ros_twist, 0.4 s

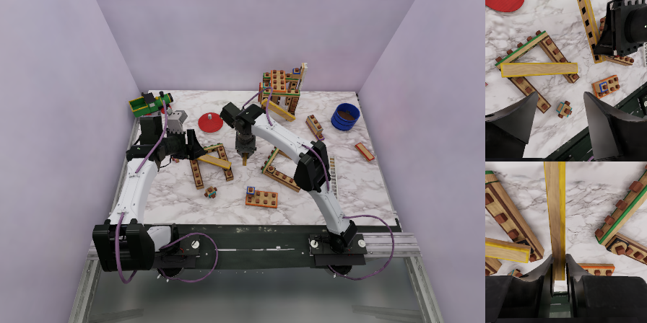R 335 33 106, 25 -3 -97, -8 -100 2, 16. L 297 216 199, 59 -55 -58, -37 -83 41, 66. Camera -161 69 939, 48 -3 -87, -1 -100 2

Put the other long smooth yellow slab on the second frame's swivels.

right_twist: {linear: {x: -0.027, y: 0.042, z: -0.003}, angular: {x: 0.09, y: -0.31, z: 1.29}}
right_gripper: {position: 0.000}
left_twist: {linear: {x: 0.000, y: 0.000, z: 0.000}, angular: {x: 0.00, y: 0.00, z: 0.00}}
left_gripper: {position: 0.065}
